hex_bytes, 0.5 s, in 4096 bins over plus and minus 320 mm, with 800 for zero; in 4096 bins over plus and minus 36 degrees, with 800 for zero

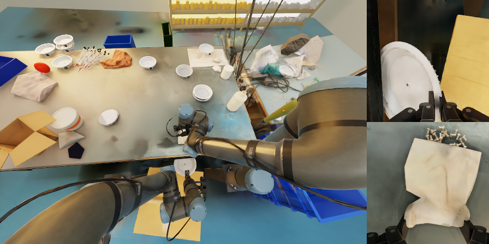R 38 751 264, 0 100 0, -96 0 -26, 75. L 67 820 -49, -5 93 37, 13 37 -92, 9. Camera 757, 5 91 40, 100 -5 0

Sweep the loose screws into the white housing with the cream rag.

8A881E800800800800231800800800800800800FF3
